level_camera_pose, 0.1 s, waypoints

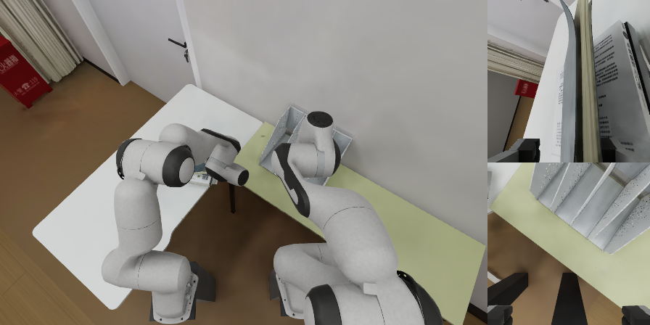R 190 862 446, -2 100 -1, 100 2 2, 78. L -201 1129 625, -64 51 57, 58 81 -8, 41. Camera 1244, -2 88 48, 100 2 0
R547715362498600499600502502078 L450782406436551557558581492041

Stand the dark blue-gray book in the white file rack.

L449780404437555554559580488000
